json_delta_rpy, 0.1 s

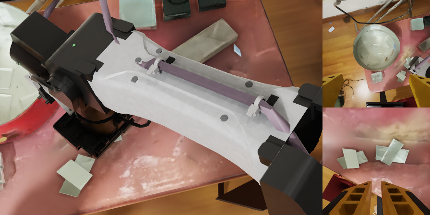R 229 81 87, 5 7 -100, 76 -65 -1, 12. L 274 271 308, 47 0 -88, 0 -100 0, 94. Camera 0 0 701, 40 -1 -91, 0 -100 1

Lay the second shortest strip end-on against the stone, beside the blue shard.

{"right": {"position": {"x": -9.1, "y": 10.9, "z": -3.3}, "rotation": {"roll": -0.2, "pitch": 0.0, "yaw": 0.8}, "grip": 0.12}}
